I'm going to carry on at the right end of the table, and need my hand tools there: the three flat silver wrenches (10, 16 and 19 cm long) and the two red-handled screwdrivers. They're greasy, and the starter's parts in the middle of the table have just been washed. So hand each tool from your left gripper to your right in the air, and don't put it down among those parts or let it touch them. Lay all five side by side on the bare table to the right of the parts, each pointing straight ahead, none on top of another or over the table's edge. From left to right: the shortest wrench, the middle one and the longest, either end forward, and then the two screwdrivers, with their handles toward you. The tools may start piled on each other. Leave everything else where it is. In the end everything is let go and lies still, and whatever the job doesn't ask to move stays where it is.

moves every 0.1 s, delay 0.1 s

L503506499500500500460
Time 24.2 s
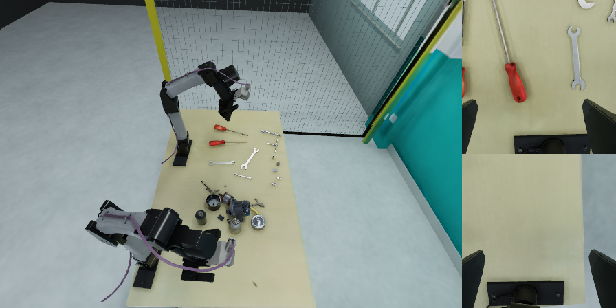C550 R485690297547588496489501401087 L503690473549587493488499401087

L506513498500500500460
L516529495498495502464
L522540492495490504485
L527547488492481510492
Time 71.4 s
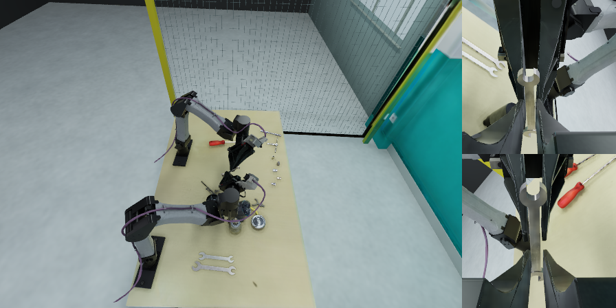C550 R501698389508500600569572494009 L507694387492501400431428505009

R500502500
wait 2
L499499500499500500516
L499499500499500500516
L499500500500501500513
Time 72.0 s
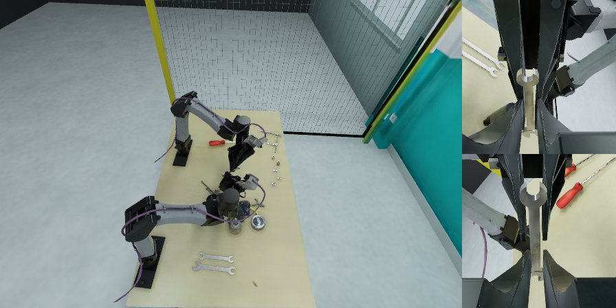C550 R502699389509501600569572493009 L507693387492500400431428505017

R498497500 L499502500
R498496500 L499502500
R498496500
R497494493 L502501507500499499528
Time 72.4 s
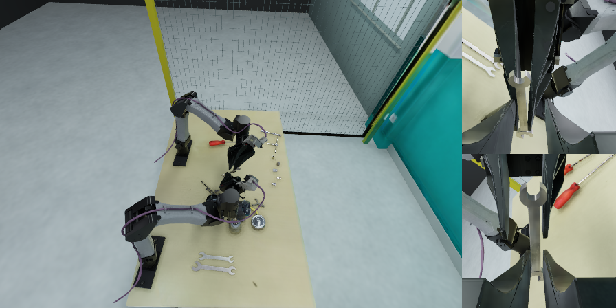C550 R502699389510501599569572492009 L507693387492500400432427505024

R497492487 L504501515500498499528
R504478477499506499491 L515507528503490501515
R510464467497513499491 L528513541505482504500
R518457464494521498491 L536522549509474504500
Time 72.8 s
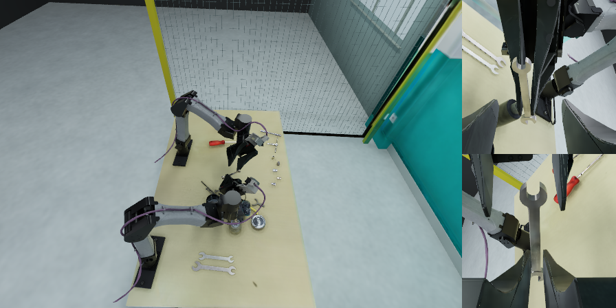C550 R502700386512505599562577488009 L510695392497502400435424501052

R525453467492526495491 L541528550512469504500
R527467467487528497491 L539535553516467503500
R528483465483529501491 L537540555519466502500
R524499462479528503491 L530544560522468502500
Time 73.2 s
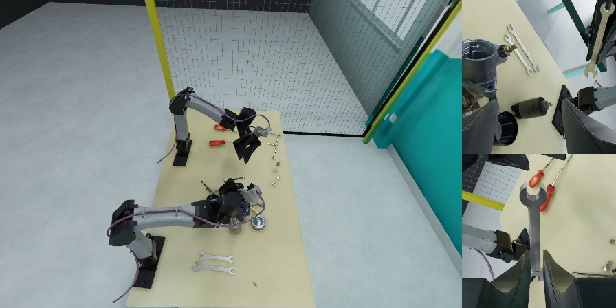C550 R507695374536525590544581461009 L522705411528520406451419468052

R520507460477526503491 L524547563525470504500
R512513457475522504491 L513549567527473506500
R507515455474520505491 L505550569529475506500
R501519453472516506491 L494549570530479508500
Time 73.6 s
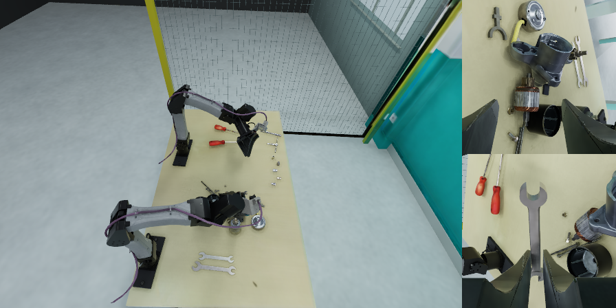C550 R507706363545556570517571432009 L526719431548546425475426438052

R497522453472514508491 L486548571531481510500
R493525452471510510491 L475546571532485512500
R491529452471508512491 L468545570532488514500
R489534453472505514491 L459541568531491516500
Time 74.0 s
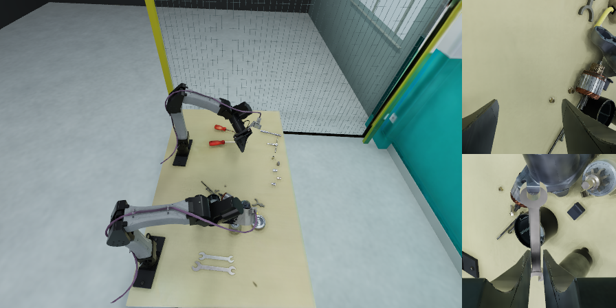C550 R499717350537582544498548412009 L518733451548573451499444417052

R487538453472503516491 L452538567531494518500
R485540455473501517491 L444533564530497520500
R485543457474499518491 L440528561529499521500
R487551462477498517491 L436524557527502523500
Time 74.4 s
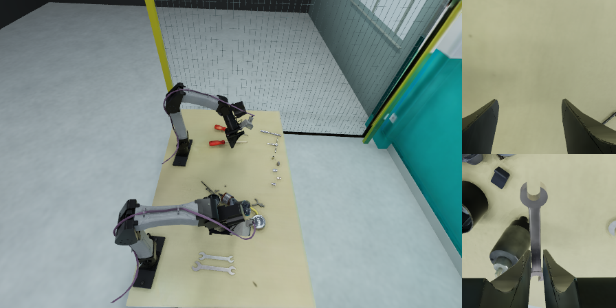C550 R491729339518596522490524403009 L504741467533590472514466407052

R487561466480497517491 L433521554525504524500
R490561475486498514491 L439521546521505522500
R496554483491499508491 L447521538518506520500
R499537489495500503491 L463520526513505514500
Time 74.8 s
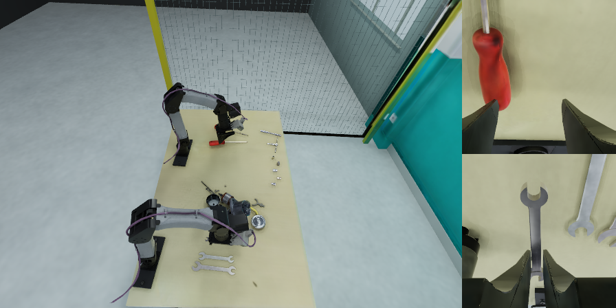C550 R487748331500600504492504400009 L486747481510599491517489402052

R500525492497501502491 L475520517509504509500
R501514494 L483514510505502506500
R501508495 L488510507503501505500
R501505496 L490507506503500504500
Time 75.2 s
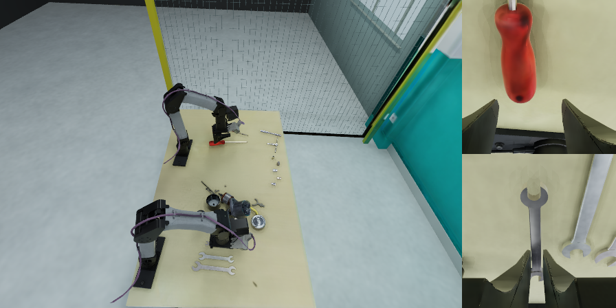C550 R486755329498600501492501400009 L480751484502600497514497401052

R502505496 L491507505503500504500
R501505496 L491507504502500504500
R501505496 L491507504502500504500
R500504497 L492505503501500503500
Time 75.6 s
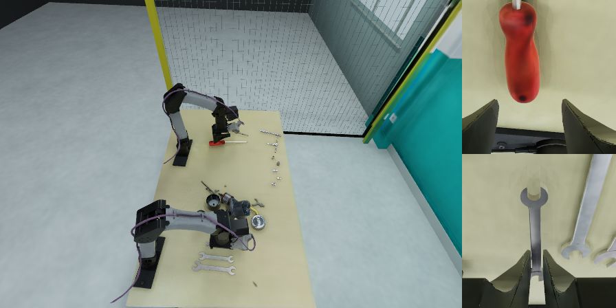C550 R487755329498600501492501400009 L479752485501600498514498401052

R501502498 L495503502
L498502501
hold
hold
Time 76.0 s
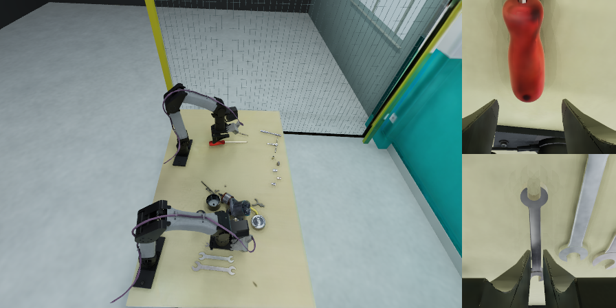C550 R487756328497600500491500400009 L478753486499600499514499401052

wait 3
R500505500 L499507501
R499510500 L498513502
R496510500 L497512501
R494511499 L497511500
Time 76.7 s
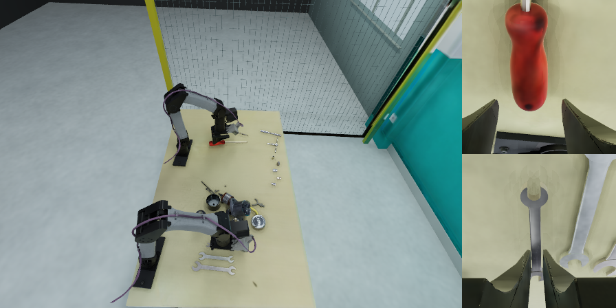C550 R487758328499600501491500400009 L477756486499600499514499401052

R497510500 L499510500
R497509500 L499510500
R496508499 L499509500
R497508500 L500508500
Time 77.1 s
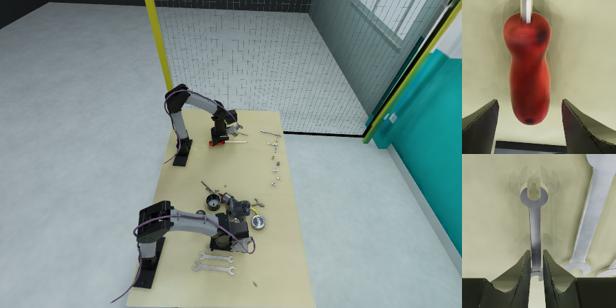C550 R487761328499600500491500400009 L477759486499600499514499401052

R497506500 L500505500
R497506500 L499505499
R497506500 L500506499
R497505500 L500506499
